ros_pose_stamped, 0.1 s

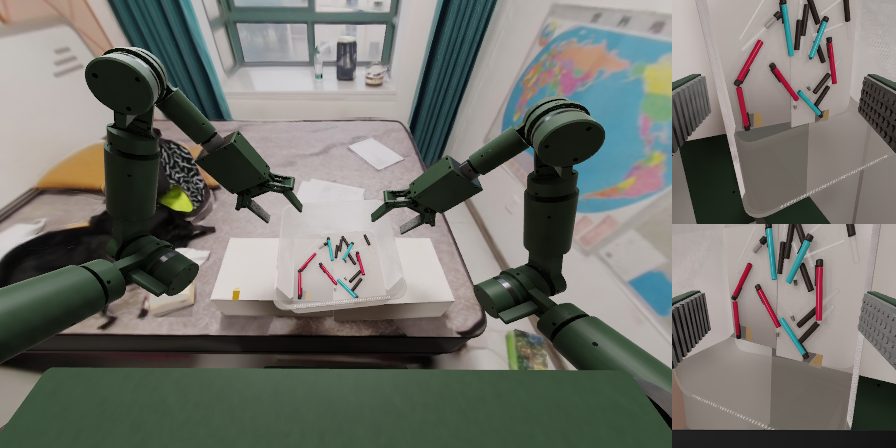R 498 -127 324, 13 53 -84, 4 -85 -53, 85. L 508 128 349, 7 -42 -90, -1 -91 42, 85. Base. Head 0 49. Camera 116 1 757, 66 0 -75, 0 -100 0
right_pose: {position: {x: 0.4982, y: -0.1265, z: 0.3238}, orientation: {x: -0.959, y: 0.000, z: -0.068, w: 0.276}}
right_gripper: {position: 0.0852}
left_pose: {position: {x: 0.5077, y: 0.1283, z: 0.3490}, orientation: {x: 0.976, y: 0.000, z: 0.033, w: 0.217}}
left_gripper: {position: 0.0852}
base: {forward: 0.0000, left: 0.0000, turn_left: 0.000}
head: {pan: 0.000, tilt: 0.852}

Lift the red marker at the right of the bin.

right_pose: {position: {x: 0.4984, y: -0.1266, z: 0.3235}, orientation: {x: -0.959, y: 0.000, z: -0.068, w: 0.276}}
left_pose: {position: {x: 0.5077, y: 0.1284, z: 0.3490}, orientation: {x: 0.976, y: 0.000, z: 0.033, w: 0.217}}
base: {forward: -0.0002, left: 0.0000, turn_left: 0.000}
head: {pan: 0.000, tilt: 0.870}
